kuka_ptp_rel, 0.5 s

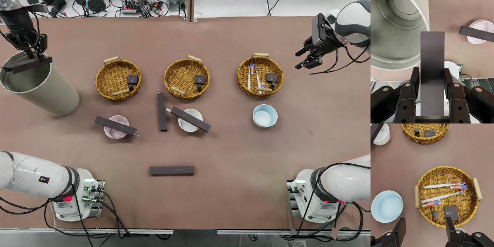R joints 18 -11 -17 -136 27 127 -96, 484 -439 272, 6 41 -91, 99 -16 0, 60. L joints -15 -7 17 -109 6 80 6, 415 580 386, -39 5 -92, -9 -100 -2, 34. Camera -93 26 1054, 35 1 -94, 0 -100 -1

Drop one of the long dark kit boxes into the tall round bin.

R: GRIP(60.3)
L: PTP_REL {A1 6.45, A2 10.88, A3 2.95, A4 6.45, A5 -1.03, A6 1.89, A7 5.00}
L: GRIP(0.3)
